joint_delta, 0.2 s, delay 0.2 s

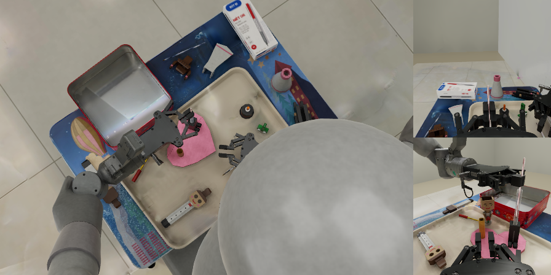R joints -26 11 -17 -58 3 -56 32, 205 -48 98, 66 75 -8, 75 -66 0, 11. L joints -29 20 84 -37 -59 -53 -59, 311 -26 160, 3 -100 -1, -100 -3 0, 2. Camera 107 74 1241, 13 -9 -99, -59 -81 0

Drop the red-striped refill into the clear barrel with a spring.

R500500500500500500500499 L500500500500500499500515
